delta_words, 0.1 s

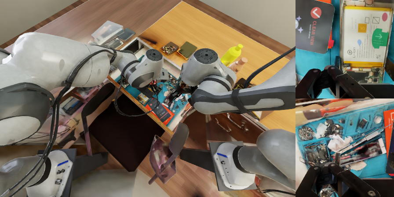R 194 640 261, 0 100 0, -80 0 -60, 80. L 41 726 332, 0 100 0, -76 0 64, 71. Camera 734, 3 93 35, 100 -3 0

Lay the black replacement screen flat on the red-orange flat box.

R right 7 up 3 away 1 tipaway 0 close 1 L down 4 away 1 tipaway 0 close 40
